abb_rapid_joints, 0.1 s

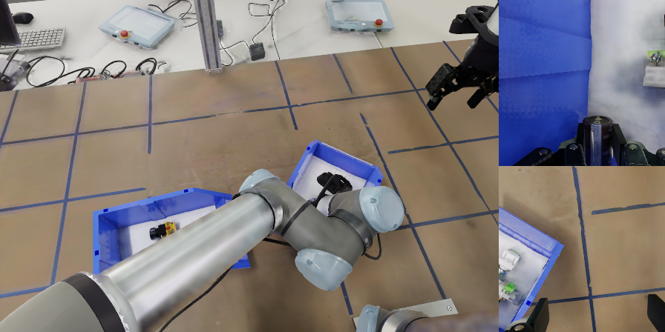R joints 61 -88 91 -89 -92 -23, 486 -498 297, -10 2 -99, -10 -100 -1, 88. L joints -143 -123 -92 -59 117 -16, 373 -140 60, 31 33 -89, -54 -71 -45, 27. Camera 152 2 772, 48 -8 -87, -17 -99 0
T_ROB_R: MoveAbsJ [61.1,-87.8,91.4,-89.0,-91.5,-23.2], vmax, fine, tool0;
T_ROB_R: g_MoveTo 87.6;
T_ROB_L: MoveAbsJ [-142.9,-123.0,-92.2,-59.5,116.7,-16.0], vmax, fine, tool0;
T_ROB_L: g_MoveTo 27.1;

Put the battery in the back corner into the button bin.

T_ROB_L: MoveAbsJ [-143.0,-118.9,-88.6,-67.1,116.6,-16.1], vmax, fine, tool0;
T_ROB_L: g_MoveTo 0.4;
